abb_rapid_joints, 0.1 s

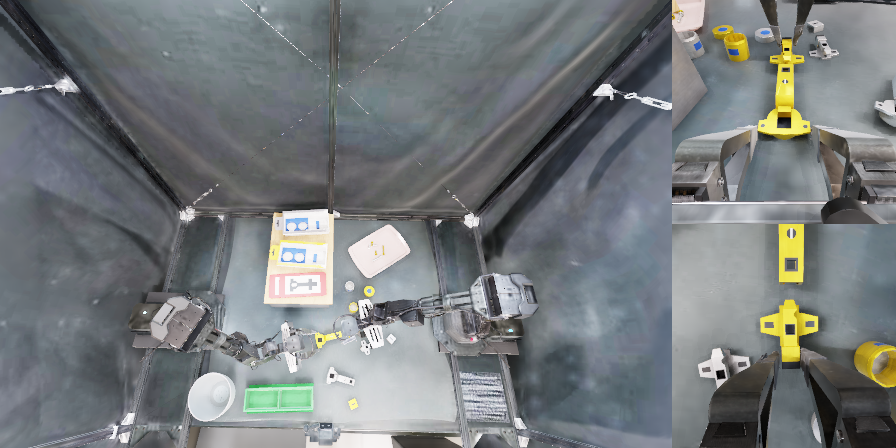R joints 1 3 42 15 24 -29, -24 -103 32, -11 37 -92, 96 27 -1, 14. L joints -25 22 48 -54 -47 20, -63 44 18, 24 -82 -51, -96 -28 -1, 49. Camera -164 1 1135, 44 -2 -90, 1 -100 3
T_ROB_R: MoveAbsJ [0.8,2.7,41.7,15.3,23.6,-28.9], vmax, fine, tool0;
T_ROB_R: g_MoveTo 13.7;
T_ROB_L: MoveAbsJ [-25.2,22.3,48.5,-54.4,-47.1,20.2], vmax, fine, tool0;
T_ROB_L: g_MoveTo 49.1;

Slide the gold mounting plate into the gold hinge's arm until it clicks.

T_ROB_R: MoveAbsJ [0.7,2.9,41.3,15.5,23.6,-28.9], vmax, fine, tool0;
T_ROB_R: g_MoveTo 0.0;
T_ROB_L: g_MoveTo 6.8;
